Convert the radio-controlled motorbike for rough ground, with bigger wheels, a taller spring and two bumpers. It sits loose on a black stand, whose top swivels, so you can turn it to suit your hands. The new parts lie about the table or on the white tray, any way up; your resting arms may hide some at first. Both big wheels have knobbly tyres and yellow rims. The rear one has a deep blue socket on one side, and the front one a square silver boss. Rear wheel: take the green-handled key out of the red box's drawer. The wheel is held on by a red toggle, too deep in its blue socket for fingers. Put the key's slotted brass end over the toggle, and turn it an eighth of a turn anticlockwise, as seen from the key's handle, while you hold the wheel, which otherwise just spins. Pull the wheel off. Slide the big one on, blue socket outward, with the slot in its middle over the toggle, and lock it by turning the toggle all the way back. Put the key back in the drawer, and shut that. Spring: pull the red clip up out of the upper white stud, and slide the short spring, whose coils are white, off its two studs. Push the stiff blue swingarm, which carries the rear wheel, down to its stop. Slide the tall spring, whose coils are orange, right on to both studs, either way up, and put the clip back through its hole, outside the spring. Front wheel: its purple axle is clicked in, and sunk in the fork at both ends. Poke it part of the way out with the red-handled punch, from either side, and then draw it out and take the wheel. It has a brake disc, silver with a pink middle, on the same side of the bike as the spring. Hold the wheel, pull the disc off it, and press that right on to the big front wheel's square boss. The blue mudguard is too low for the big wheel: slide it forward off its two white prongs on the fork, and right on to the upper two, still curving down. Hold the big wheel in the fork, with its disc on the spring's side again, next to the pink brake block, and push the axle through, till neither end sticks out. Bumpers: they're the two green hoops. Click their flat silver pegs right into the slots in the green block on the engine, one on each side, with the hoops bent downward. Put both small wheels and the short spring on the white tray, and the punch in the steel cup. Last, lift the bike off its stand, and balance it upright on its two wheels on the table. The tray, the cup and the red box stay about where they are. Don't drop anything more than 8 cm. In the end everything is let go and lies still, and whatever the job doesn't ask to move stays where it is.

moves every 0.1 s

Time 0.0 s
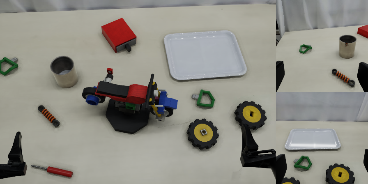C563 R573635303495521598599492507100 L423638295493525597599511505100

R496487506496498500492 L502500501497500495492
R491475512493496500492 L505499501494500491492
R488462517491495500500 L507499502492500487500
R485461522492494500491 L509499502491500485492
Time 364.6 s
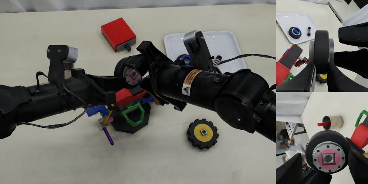C563 R498612321437556553550582473059 L491617317576542549564442450018

R496509502501498498500
R497508501500498498460
R498507499500499498460
R499505498500499499460
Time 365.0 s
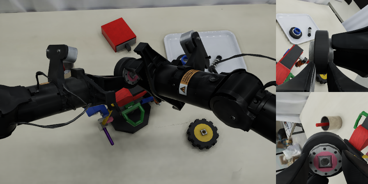C563 R497614322437557553552581474042 L490617318576542550564442450018

R499502498500499500460
R499502499500499499460
R499502498500499499460
R499502498
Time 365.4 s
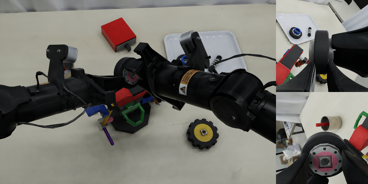C563 R497614322437557553552581474042 L491617318576542550564442450018

R499502498
R499502499
R499502499
R499502499
R499502498
R499502498
R499501499
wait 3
R500501499
R500501499
R504498496
R508495492
R510493490
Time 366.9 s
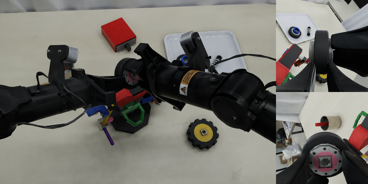C563 R498614321437558553552581474042 L491617317577542549564441450018

R511491489
R512490489 L498501503
R512490489 L498501503
R509495491 L498500503
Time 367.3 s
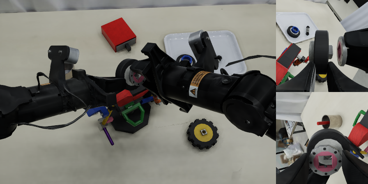C563 R500610319437557553552582474042 L491617317577541548563441449018

R506500494 L498500503
R503503496 L498501503
R501504498 L498501503
R501504498 L498501503
R502504498 L498501503
R502504498 L498500503
R502504498 L498500503
R502504498 L498501503
R502504498 L498501503
R502504498 L498500503
R502504498 L498500503
R502504498 L498501503
R502503499 L498501503
R502503498 L498500503
R502503498 L498500503
R502503498 L498500503
R512499494499501499490 L498501503
R521496489497502498490 L498501503
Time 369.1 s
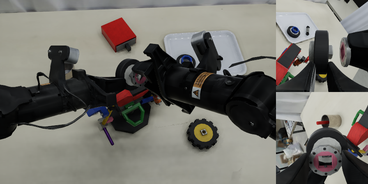C563 R502610318437557553552581474042 L491617317577541548563441449018

R528507494493506496490 L498500503
R532519502490510494490 L498500503
R527523506490510494490 L498500503
R527528507489510493490 L498501502
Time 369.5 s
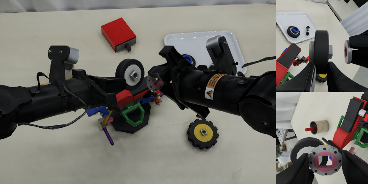C563 R510614318445565552554576463042 L491617317577542548563441449018

R527532508488511492490 L498500502
R524531508489510493490 L499500502
R525535506487510492490 L499500502
R527537505487511492490 L499500502
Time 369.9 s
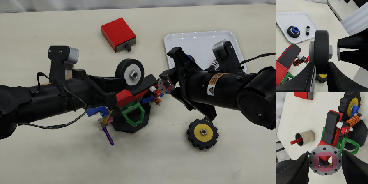C563 R518623321456575550554566449042 L491617317577542548563441449018

R524533504488510493490 L499500502
R526534501487510493490 L499500502
R528536501486511492490
R525532499487509493490
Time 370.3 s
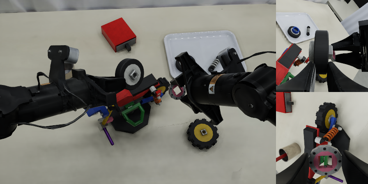C563 R525633323467584544553555435042 L491617317577542549564441450018

R525534497486510492490
R527536495485510491490
R524531495487509493490
R526533492486510492490
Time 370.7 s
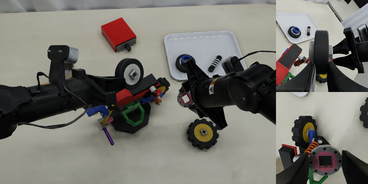C563 R532643322477591534550541424042 L491617317577542549564441450018

R528534491485510492490
R525529491487509493490
R526531488485509492490
R528532486484510491490
